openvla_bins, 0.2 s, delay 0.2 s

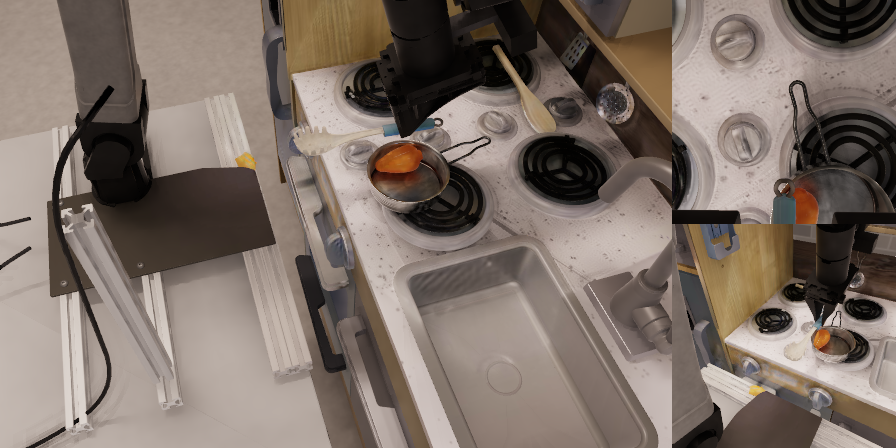R 76 -114 728, 28 47 84, 22 82 -53, 11. Camera 675, 0 -59 -81

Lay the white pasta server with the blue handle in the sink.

130 141 118 128 138 145 0
